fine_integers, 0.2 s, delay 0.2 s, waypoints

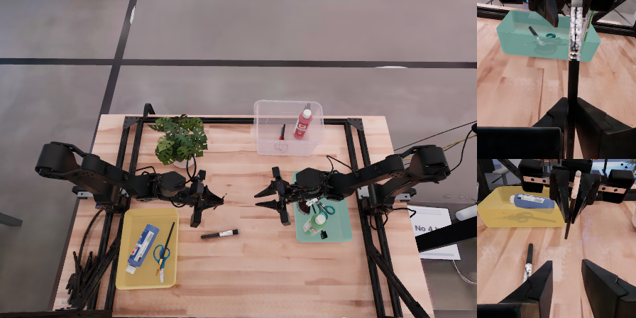R -19 -45 147, -11 94 -31, 99 11 -2, 21. L -19 79 125, -6 -93 -36, -99 2 12, 5. Camera -296 18 1035, 43 0 -90, 1 -100 0
-1882,-4469,14710,-13473,-14913,-9551,2054,-1923,7933,12463,14958,-14007,8892,539

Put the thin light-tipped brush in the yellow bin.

-5910,-1507,11710,-16313,-18458,-6192,3511,-6008,16895,12463,19290,-12379,3691,0
